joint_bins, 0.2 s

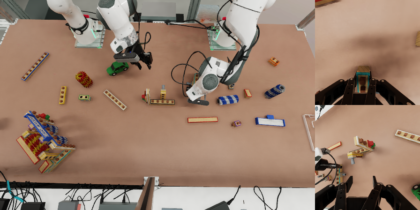R joints 100 5 -49 -133 18 158 50, 381 -50 228, 19 33 -93, -21 -91 -36, 57. L joints -30 29 2 -120 -8 133 -13, 435 272 19, -26 5 -96, -17 -99 0, 32. Camera 839 24 935, -32 0 -95, -1 100 0

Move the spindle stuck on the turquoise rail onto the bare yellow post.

126 129 131 128 134 131 116 166 128 128 128 128 128 128 128 0
